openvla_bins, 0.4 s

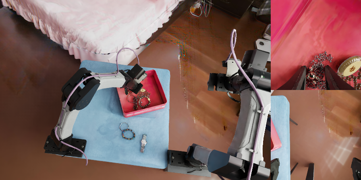R 356 -23 695, 5 -1 100, 99 12 -5, 90. L 5 -18 1015, 24 13 96, 78 57 -27, 24. Camera 908, 2 -46 -89

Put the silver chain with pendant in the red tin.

128 128 128 128 128 128 255 127 128 129 128 127 128 62
